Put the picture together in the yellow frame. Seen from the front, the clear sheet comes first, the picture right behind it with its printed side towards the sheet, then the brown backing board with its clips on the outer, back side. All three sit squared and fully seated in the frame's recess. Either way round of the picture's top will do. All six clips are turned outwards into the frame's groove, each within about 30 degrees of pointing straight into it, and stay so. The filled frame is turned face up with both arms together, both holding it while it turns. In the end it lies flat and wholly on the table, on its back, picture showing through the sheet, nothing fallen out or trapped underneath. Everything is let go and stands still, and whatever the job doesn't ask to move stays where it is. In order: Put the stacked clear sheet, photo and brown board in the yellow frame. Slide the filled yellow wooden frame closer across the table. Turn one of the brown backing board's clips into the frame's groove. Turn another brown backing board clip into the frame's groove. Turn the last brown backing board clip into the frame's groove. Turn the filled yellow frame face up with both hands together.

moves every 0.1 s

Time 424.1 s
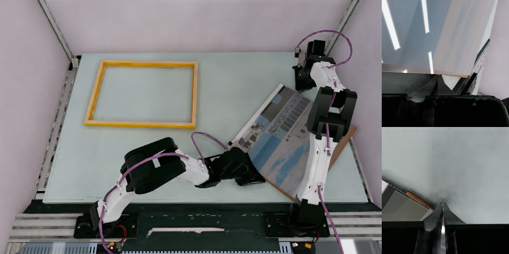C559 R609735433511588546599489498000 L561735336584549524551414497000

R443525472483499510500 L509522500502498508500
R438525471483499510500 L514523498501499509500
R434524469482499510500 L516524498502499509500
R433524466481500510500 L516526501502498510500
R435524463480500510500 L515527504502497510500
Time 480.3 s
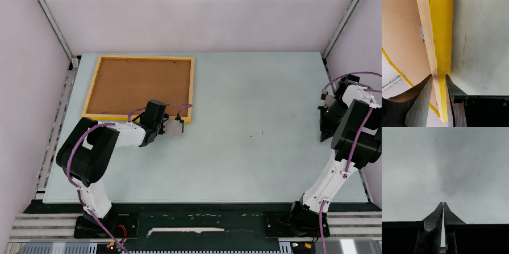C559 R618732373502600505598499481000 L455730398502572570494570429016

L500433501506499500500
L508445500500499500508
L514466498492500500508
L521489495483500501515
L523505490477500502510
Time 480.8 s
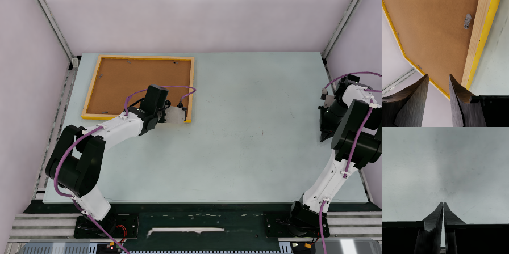C559 R618732373502600505598499481000 L459714400502573568494568427029

L524514486473499502516
L524516483472499501510
L523513482473499501517
L521510483476499500511
L518508483479499500508
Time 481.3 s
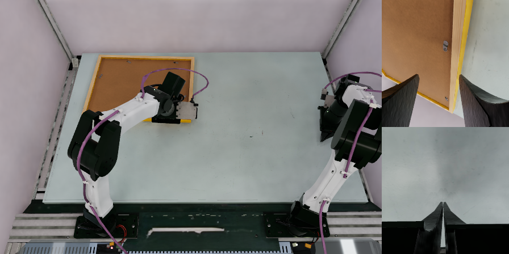C559 R618732373502600505598499481000 L468719398501590545494544411052

L511505485484499500500
L509503486487499500510
L509501489489499500510
L511499492490499500508
L513500493490500500500
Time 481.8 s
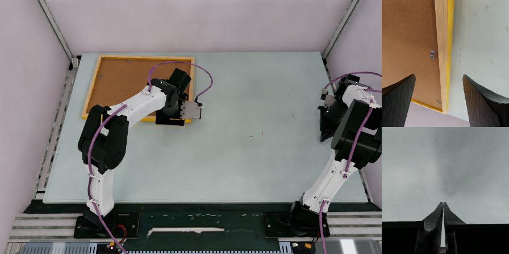C559 R618732373502600505598499481000 L471721396500595532494532405062

L512500492490500500500
L511500491489500500500
L508499492492500500500
L506498493494500499500
L504497493496500499500
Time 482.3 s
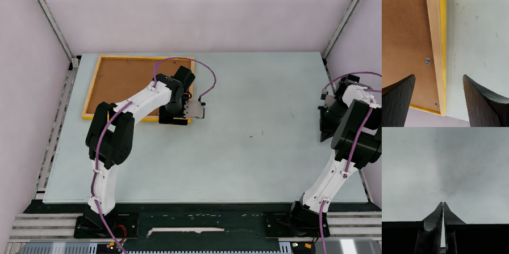C559 R618732373502600505598499481000 L473722395500597524494524403062

L504496495
L504496496
L504496497
L504495498
L504495498
L504495498
L504495498
L504495498
L504495498
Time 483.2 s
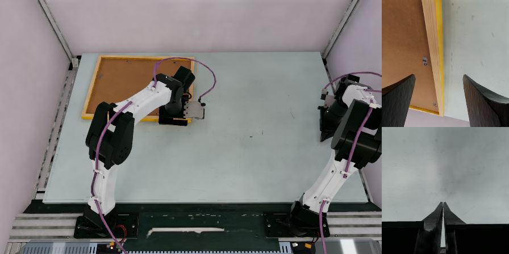C559 R618732373502600505598499481000 L474722394500598522494522403062

L504496498
L503497499
L502499499
hold
hold
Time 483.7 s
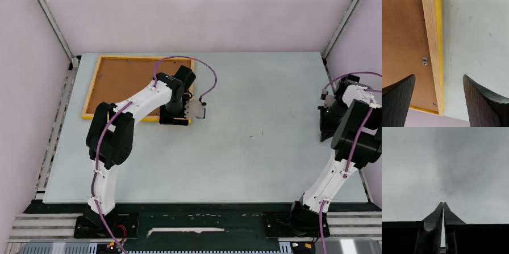C559 R618732373502600505598499481000 L474721394501598522494522403062

hold
L500509506496500501500
L499518511492500501500
L499525513491500501500
L495528509490501501500
L491523504492501501500
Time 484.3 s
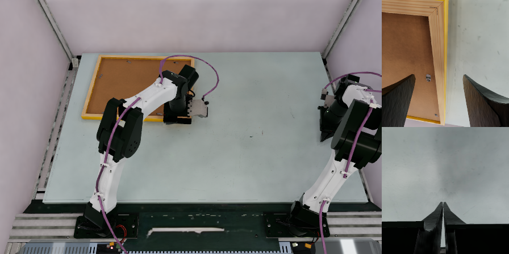C559 R618732373502600505598499481000 L477728397500599515495515401062

L492515503496501501500
L494512502
L496513502
L496516501
L495521500
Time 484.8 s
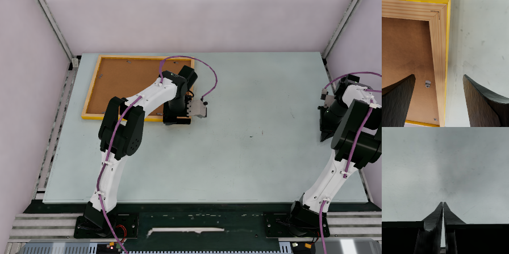C559 R618732373502600505598499481000 L476731398501599514496514401062

L494520498498502501460
L493517497497502501460
L493513497498502501460
L494511496497502501475
L493512495497502501478
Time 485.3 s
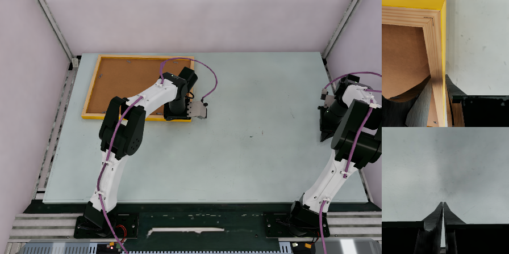C559 R618732373502600505598499481000 L476732398501599514495514401015

L493512497498502501485
L493512497498502501485
L493512497498502501485
L502509485498502501490
L511506473498501501490
L519503462497501501490
L517503464496500502490
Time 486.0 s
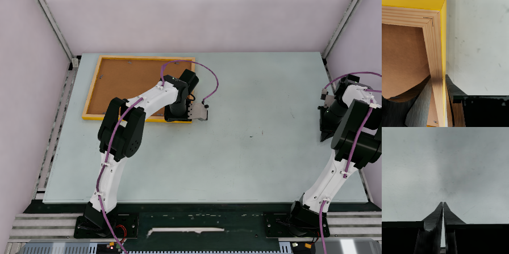C559 R618732373502600505598499481000 L478732396500599516495516401016

L523502458496499501490
L526500455496499500490
L528499450496498499490
L523499458496498499490
L524499457496498498490
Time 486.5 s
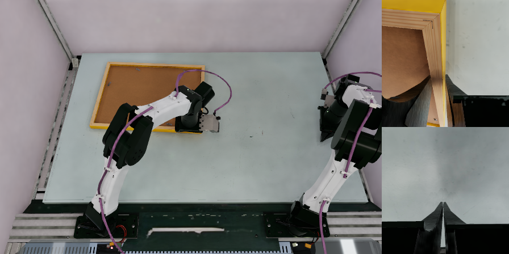C559 R618732373502600505598499481000 L487733384498599515493515401016

L524498457496497498490
L525498452496496498490
L522498459496496498490
L523497457496497498490
L523497456496496497490
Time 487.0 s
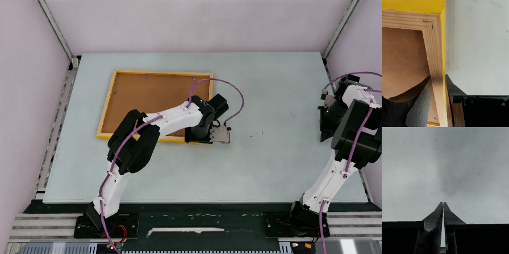C559 R618732373502600505598499481000 L496733373497599514493514401016

L526497453496496497490
L521497460496496497490
L523496459496496497490
L524496459496496497490
L527496456497495498490
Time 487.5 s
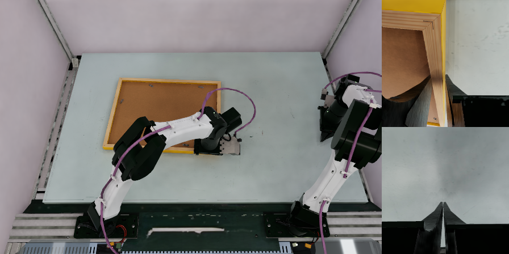C559 R618732373502600505598499481000 L504733361497599513494512401015

L523496464497495498490
L525495464498495497490
L526495466499495497490
L530495464499495498490
L525495471499495498490
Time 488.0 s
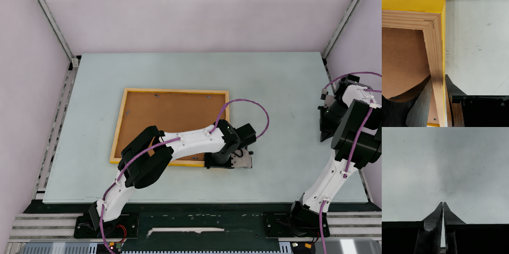C559 R618732373502600505598499481000 L513732348497599511495511401015

L527495469499496498490
L525494468499496498490
L529494465500495498490
L524494471500496498490
L525494468500496498490
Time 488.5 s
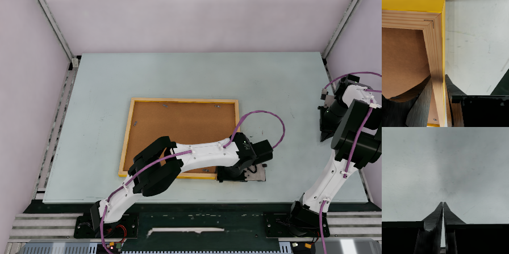C559 R618732373502600505598499481000 L522732336498600509496509401015

L525494468500496499490
L530494466501495499490
L524494472501496499490
L518494475501496499490
L513494479501497499490
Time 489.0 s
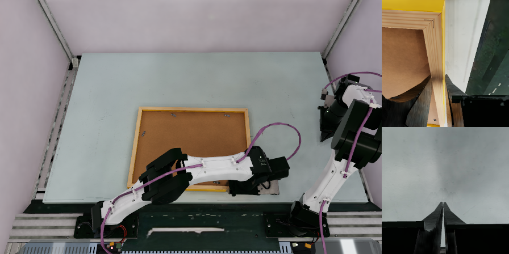C559 R618732373502600505598499481000 L531732325498600509497509400015

L515495482501496499490
L516495481501496499490
L513495484501497499536
L507495489501497499536
L503495494501498499532
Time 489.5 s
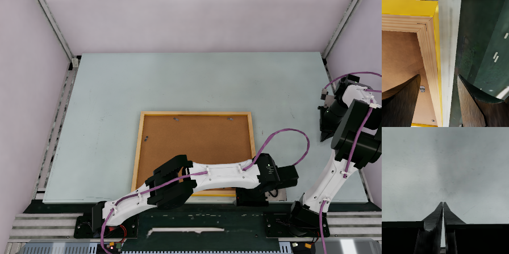C559 R618732373502600505598499481000 L535732320499600509498509400049

L500496499
L500496501
L500496501
L500496501
R487494495500500500514 L489487504
R474488491500500500510 L478477507
R463483486500500500510 L469469510
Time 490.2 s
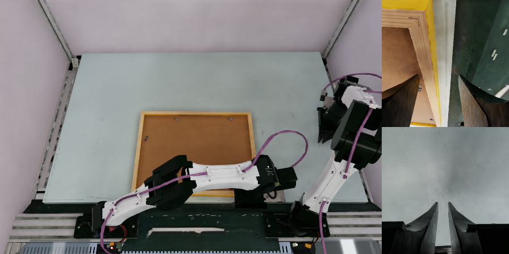C559 R616732371501600504598499481012 L532732319496600509499509400050

R456477486501500500510 L465466511
R454475486501501499510 L467467512501499496500
R456478483500502500508 L467474510500500496500
R456482480498502500512 L467483508499501496507
R455485479498502501511 L467489507499502496507
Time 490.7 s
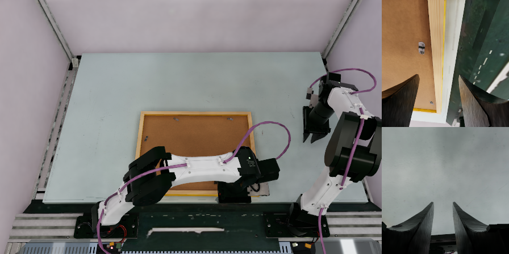C559 R601724368502600507599499483023 L520725321496600508501508400051

R455486478497502500509 L467491507499502496506
R454491478497500500512 L466490507499502495505
R454494477497499500511 L465489507499502495505
R456498477496499500508 L464490506499502495500
R457501477496498499512 L461491506498503495506
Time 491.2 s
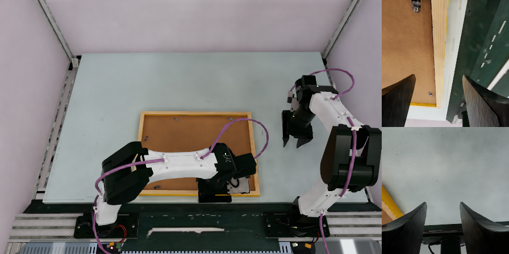C559 R582720361500600506599500488043 L504724322496600504502504400061

R457501478496498499511 L458493506498503495505
R457502478497498499509 L456494506498503496500
R457501478497498499512 L456495506498503496505
R458501478497498498511 L456496505498503496505
R459501479497498498508 L456498505498503496500
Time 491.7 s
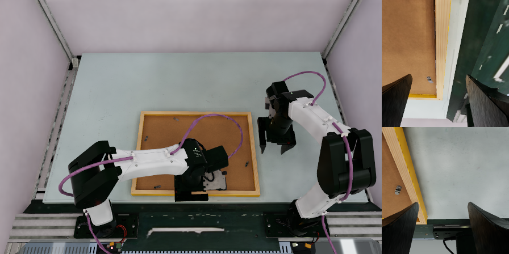C559 R565721355500600503600501497063 L486724323498600501503501400070

R463505479497498498509 L463501504498503497500
R470507481498500498509 L471504503499504497500
R477509484498501498507 L479506501499504498500
R481508487498501498500 L483507500500504498500
R488506492 L489504501500503498500
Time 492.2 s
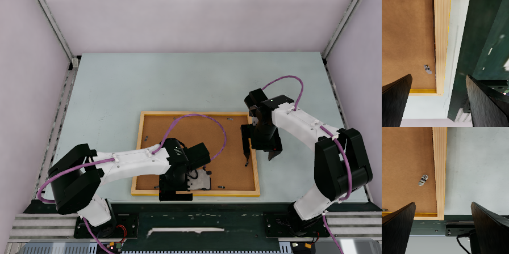C559 R553722349500600501600500501072 L476725324498600498502499400070

R493510495 L490504502501503498500
R498513497 L490504502
R499516497 L488506501
R499517497 L488505501
R499517497 L489505501
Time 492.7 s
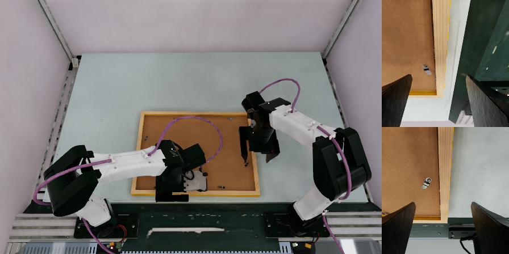C559 R552725349500600501600500500072 L473727324499600499501499400070

R499516498 L489505502
R499515498 L490505502
R499512498 L492503502
R499510497 L495501501
R499508497 L496500501
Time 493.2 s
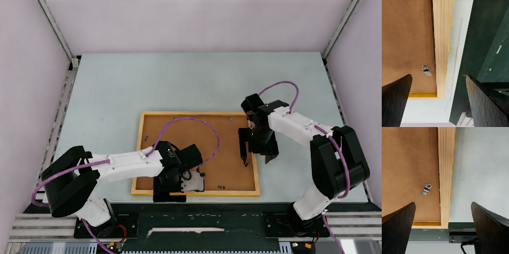C559 R552727349500600501600500500072 L471729324499600499501499400070

R499507497 L496499500
R500507496 L495499500
R500507496 L495499500
R500507496 L495499500
R500507496 L495499500
R500507496 L495500500
R500507496 L496500500
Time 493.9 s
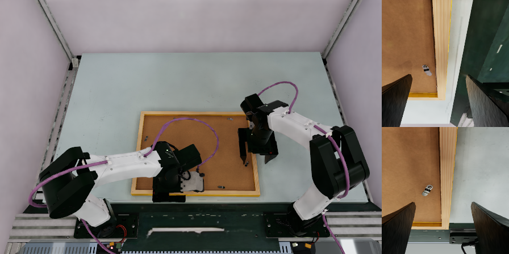C559 R552728349500600501600500500072 L471729324501600499500499400070

R501506496 L497500501
R501503498 L498501501
R501501499 L498501500
L498501500
L498501500
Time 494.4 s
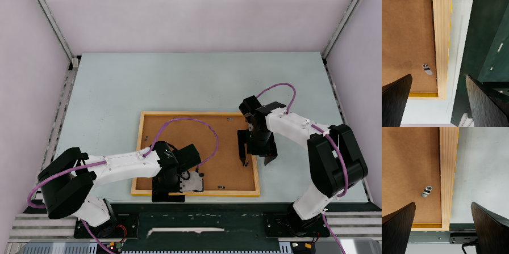C559 R552729348501600500600499500072 L471729324501600500500500400070

L498501500
L498501500
L498501500
L498501500
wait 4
R497503502500501500505 L497503503500500500506
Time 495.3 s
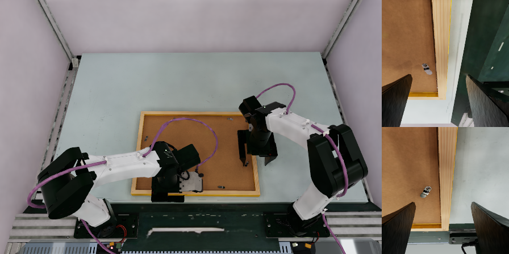C559 R552729348502600500600498500072 L470729324500600499499499400071

R494507504500501501505 L495507507499501500506
R495511504 L495511506
R496514504 L499513504
R498515503 L502515501
R498515502 L503516500
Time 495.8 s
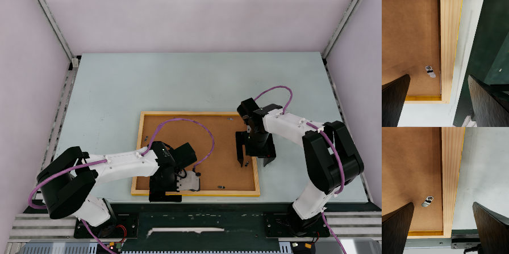C559 R551732348502600500600498499076 L468732326501600499499499400075

R498511503 L502513500
R498510502 L502509499
R498510502 L502509499
R498510502 L502509499
R500509502501501501472 L502508497499500500472
R502508503501501501472 L502508495499500500472
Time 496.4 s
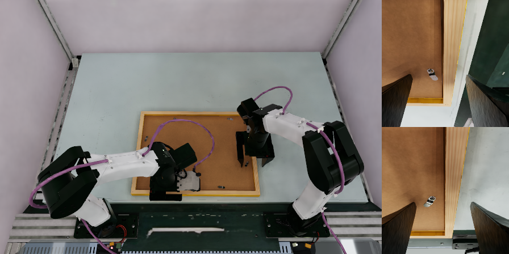C559 R550733348499600500600501499060 L469733327501600502499502400060

R506507502501500500460 L501506491498500500460
R515506501500500496468 L499505484496500501468
R515506500500500496460 L498505486496499501460
R510506500500500497472 L500506491497499501475
R509506501500501498477 L499506492497499501476
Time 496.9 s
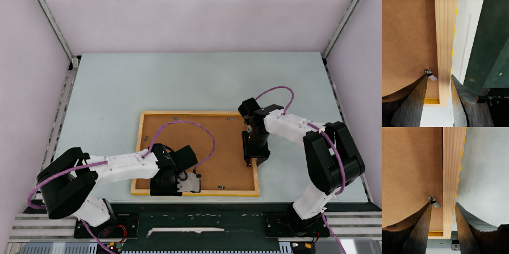C559 R551733349500600501600500499030 L469732325501600501499501400030

R507506500500500498477 L499506493497500501477
R507506500500500498478 L499506493497500501477
R505501500500500498514 L499501495497500501514
R503496500500500498512 L500497498497500501512
R501492500500500498526 L500493499497500501526
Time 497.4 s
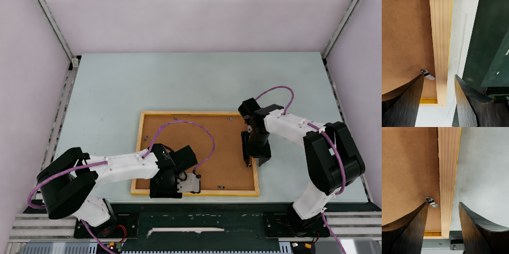C559 R552733349501600501600499500039 L469732324501600500499500400040

R497489501499501500516 L501490503499501501516
R496486501500501500527 L502487506500501500526
R494483503500501501517 L504484508500501500516
R494484504501500501512 L505484506501500500511
R495486505 L505486505
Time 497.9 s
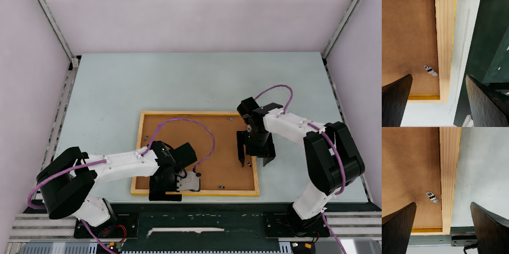C559 R551731348502600499600498499070 L469731325501600499498499400069

R496489505 L504490503
R497490505 L503491502
R497490506 L504491503
R497490506 L504491503
R497490506 L504491503
R497490506 L504491503
R497490506 L504491503
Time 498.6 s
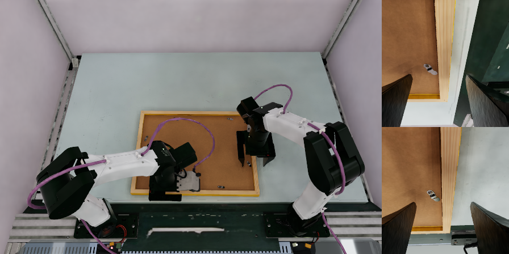C559 R551730348503600499600497499070 L468730325500600498498498400069

R497491506 L505491503
R498493504 L504492503
R499496501 L503494502
R500497500 L500497501
R499497500 L501497501
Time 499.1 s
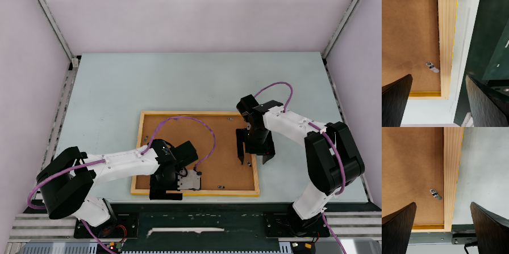C559 R550729349502600500600498499070 L469729326501600499498499400069

R499497501 L501497501
R499497501 L501497501
R499497501 L501497501
R499497501 L502497502
R499497501 L502497502
R499498501 L502497502
L501498501
L501498501
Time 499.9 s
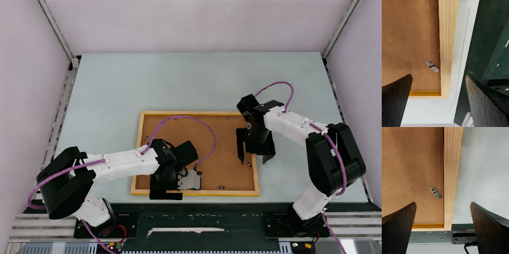C559 R550728349502600501600498499070 L469729326501600499498499400069

L501498501
L501498501
L501498501
L501499501
L501499501
hold
hold
L501499501
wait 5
R500505498500501500506 L498505500500500499506
R499510496500501500506 L497510500499501499506
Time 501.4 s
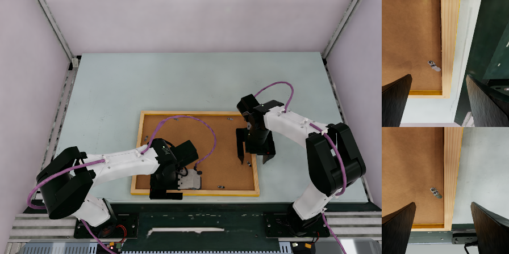C559 R550728349502600501600498499073 L469728326501600499498499400073

R499516495500501500505 L497516500499501499505
R500522494 L496521498
R500521493 L494521497
R500521495 L494522497
R500521496 L495521498
